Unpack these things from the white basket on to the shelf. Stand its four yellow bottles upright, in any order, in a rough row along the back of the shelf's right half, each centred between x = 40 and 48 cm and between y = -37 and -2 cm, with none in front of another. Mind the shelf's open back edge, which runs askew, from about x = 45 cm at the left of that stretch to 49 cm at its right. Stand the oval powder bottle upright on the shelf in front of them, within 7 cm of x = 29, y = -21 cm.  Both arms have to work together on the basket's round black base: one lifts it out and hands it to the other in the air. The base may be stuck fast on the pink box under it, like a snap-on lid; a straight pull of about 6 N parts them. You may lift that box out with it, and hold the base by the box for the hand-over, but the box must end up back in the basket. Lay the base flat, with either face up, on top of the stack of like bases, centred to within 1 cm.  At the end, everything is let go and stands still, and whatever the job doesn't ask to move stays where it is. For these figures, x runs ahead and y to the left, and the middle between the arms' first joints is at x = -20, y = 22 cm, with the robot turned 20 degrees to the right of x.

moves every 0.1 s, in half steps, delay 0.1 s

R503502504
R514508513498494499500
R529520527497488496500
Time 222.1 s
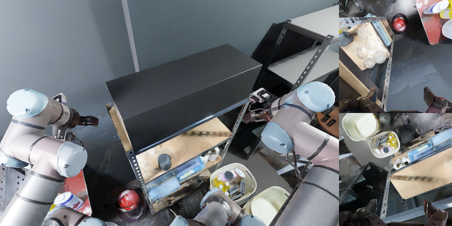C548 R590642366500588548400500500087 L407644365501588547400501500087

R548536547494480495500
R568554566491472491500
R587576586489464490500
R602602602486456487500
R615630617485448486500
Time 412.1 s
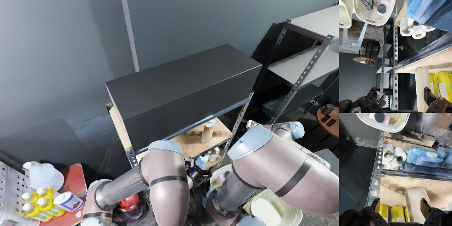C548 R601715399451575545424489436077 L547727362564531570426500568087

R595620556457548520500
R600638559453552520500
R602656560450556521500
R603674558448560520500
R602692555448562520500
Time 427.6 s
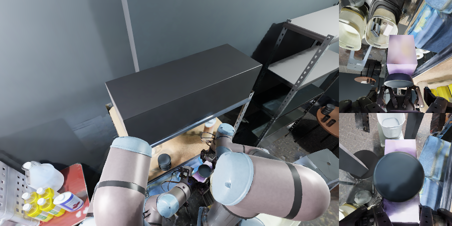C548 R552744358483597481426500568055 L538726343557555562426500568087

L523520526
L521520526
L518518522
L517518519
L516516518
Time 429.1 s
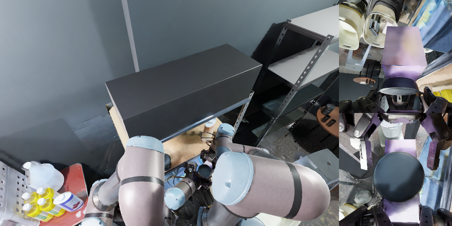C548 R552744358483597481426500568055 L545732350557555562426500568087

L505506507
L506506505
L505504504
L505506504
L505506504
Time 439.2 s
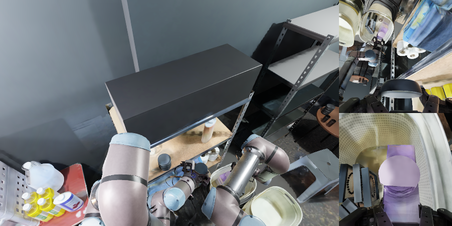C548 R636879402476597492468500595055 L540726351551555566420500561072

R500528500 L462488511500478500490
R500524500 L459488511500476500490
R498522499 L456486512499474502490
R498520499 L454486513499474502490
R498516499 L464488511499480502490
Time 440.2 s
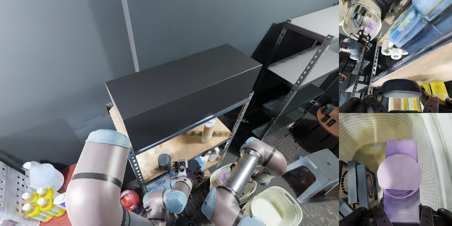C548 R636885402476597492468500595062 L528722355533556576408500540072

L464488511500480500490
R503488499 L465490512499480502490
R501476498 L466492510499482502490
R501464498 L464492511499480502490
R504452500 L461490512500480500490
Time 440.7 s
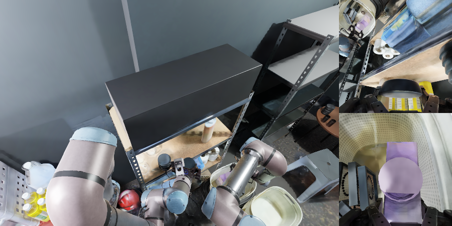C548 R635885402475596492469500595068 L522720357524557579404500529072

R504448500 L461490512500478500490
R504446500 L458488513500478500490
R504456500 L468492511500482500490
R504456500 L469492510500482500490
R504456500 L469494510500482500490
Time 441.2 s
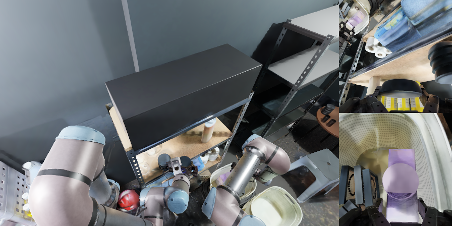C548 R636878401475596492469500595068 L516719359516557581402500519072

R504452500 L466494510498482499490
R505450498 L464494511498482499490
R504448497 L463494513498482499490
R504446497 L463494513500480500490
R504446497 L463494513500480500490
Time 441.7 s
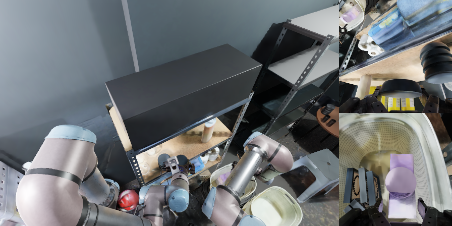C548 R636872401474596492469500595068 L511718360508557582400500510072

R505458498 L471494510500484500490
R505458498501498498520 L469496510500484500490
R506456496501498498520 L466496510500484500490
R505454494501498498520 L464498511500484500490
R505450494501500498520 L461498512500482500490
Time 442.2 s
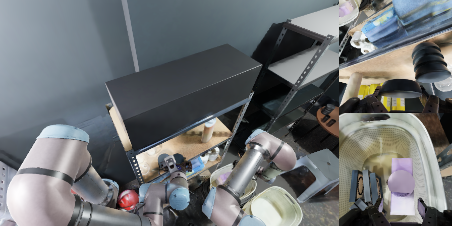C548 R636865400475596492469500595074 L506718362501557582400500501072

R505448494501500498508 L460498514500482500490
R505448494 L461498512500482500490
R505450494 L461498512500482500490
R504456495 L466498510500484500490
R505468498 L469500510500486500490
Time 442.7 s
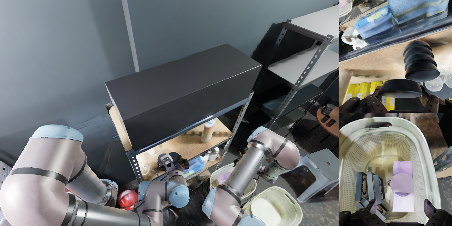C548 R636859399475596492469500595088 L500717364493557582400500492072

R504478500 L469500510500486500490
R504486500 L472502509500488500490
R504490500 L472502509498488499490
R502494501 L474502508498488499490
R502496501 L477502507498490499490
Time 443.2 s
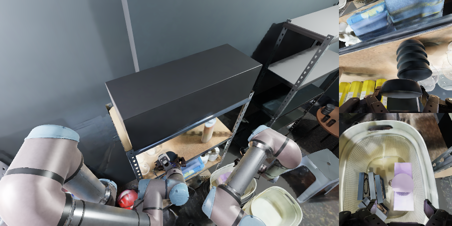C548 R637856398475597492469500595087 L495718365487557581401500485072

L479500508500490500490
L481500507500492500490
L482500505500492500490
L484500506500494500490
L485502504500494500490
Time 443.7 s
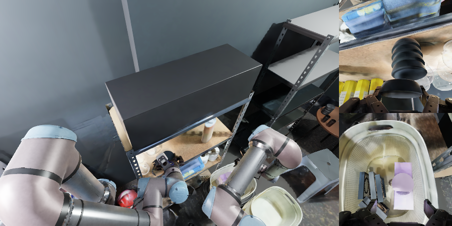C548 R637855398475597492469500595087 L492718366484557580402500480072

L487502505
L489502504500494500490
L489502504
L490500502
L492500503
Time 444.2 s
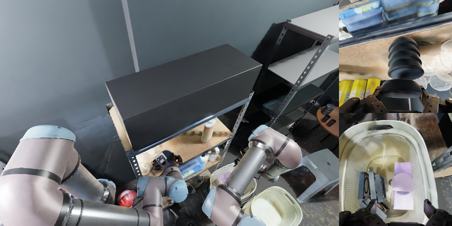C548 R637855398476597492469500595087 L490718367481557580403500477072

L492500503500496500490
L492500503
L492502503
L492500503500496500490
L492500503
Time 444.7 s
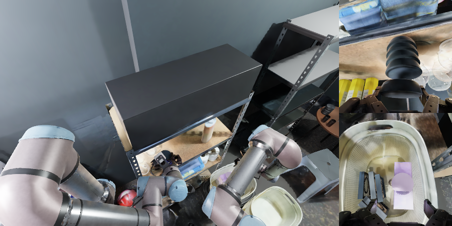C548 R637855399476597492469500595087 L489718367480557580403500476072

L492500503
L492500503500496500490
L493502501
L496502500
hold
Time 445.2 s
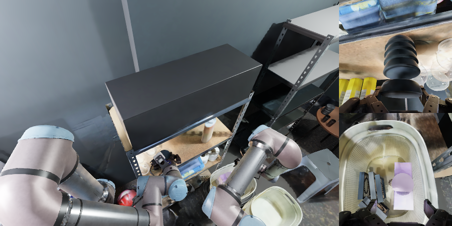C548 R637855398475597492469500595087 L488718367479557579403500474072

hold
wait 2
L500502500
L498506499
L498508499
L499508497
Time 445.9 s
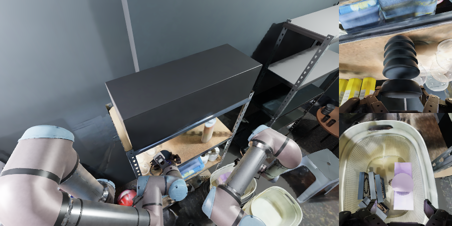C548 R637855398475597492469500595087 L488718367478557579404500474072

L497510496
L497508496
L499508497
L499508497
L499508497
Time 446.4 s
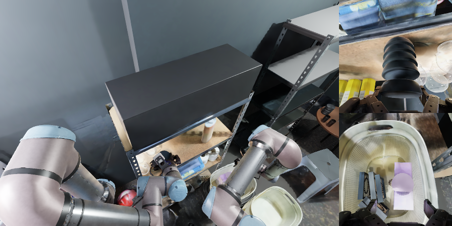C548 R637855398475597492469500595087 L487719367478557579404500473072

L499508497
L499508497
L499508497
L500508500
L500510500
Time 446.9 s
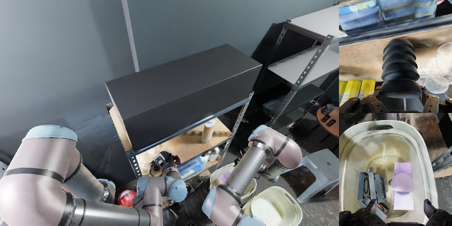C548 R637855398475597492469500595087 L487720367478557579404500473072

L500508500
L500506500500500500515
L500504500500500500515
L500502500500500500515
L498502499500500500515
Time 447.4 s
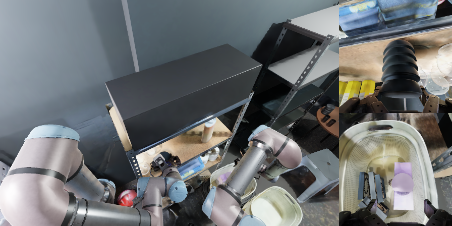C548 R637855398475597492469500595087 L487721367478557579404500474072

L498500499500500500515
hold
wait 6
L503498493
L505494485
L509492477
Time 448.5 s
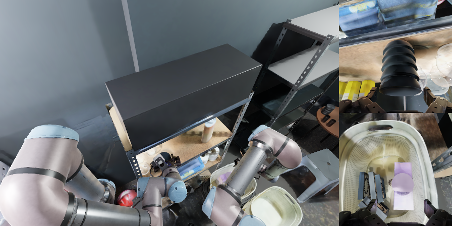C548 R637855398475597492469500595087 L487722366478557579404499474087

L510490474
L510490474
L509490476
L508492479
L507492481
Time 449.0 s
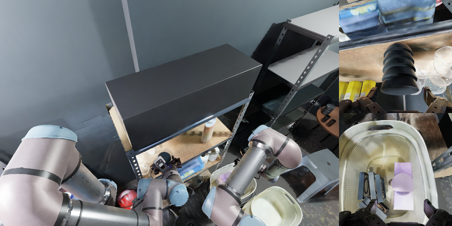C548 R637855398475597492469500595087 L488720363478557579404499474087

L507492481
L506494483
L506494483
L505494485
L506494487
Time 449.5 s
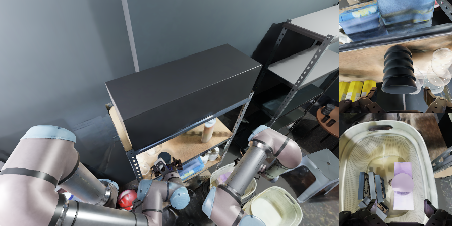C548 R637855398475597492469500595087 L489719360478557579404499474087

L505494489
L505496489
L504496491
L504496491
L504496491
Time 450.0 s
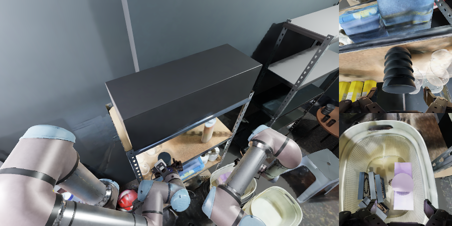C548 R637855398475597492469500595087 L489719358478557579404499474087

L503496493
L503496493
L503496493
L503496493
L503496493
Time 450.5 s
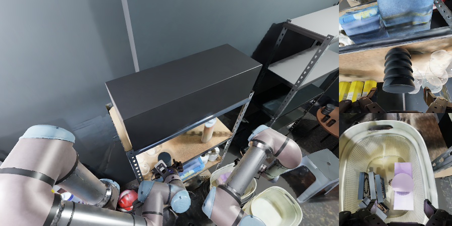C548 R637855398475597492469500595087 L489718357478557579404499474087

L504496491
L504496491
L505498494
L504498495
L504498497
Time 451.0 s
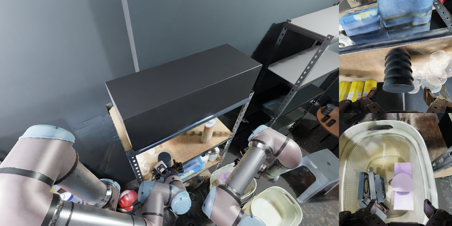C548 R637855398475597492469500595087 L490718356478557579404499474087

hold
hold
hold
hold
hold
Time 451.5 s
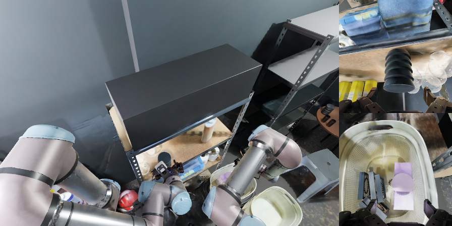C548 R637855398475597492469500595087 L490718356478557579404500474087

hold
hold
hold
hold
hold
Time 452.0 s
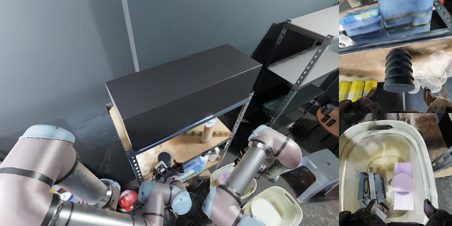C548 R637855398475597492469500595087 L490718356478557579404500473087

hold
hold
hold
hold
hold
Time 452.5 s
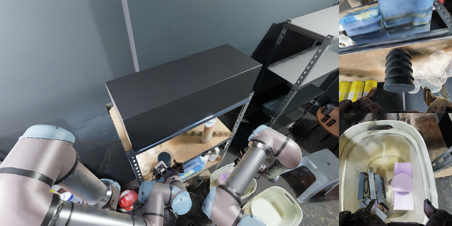C548 R637855398475597492469500595087 L490718356478557579404500473087

done
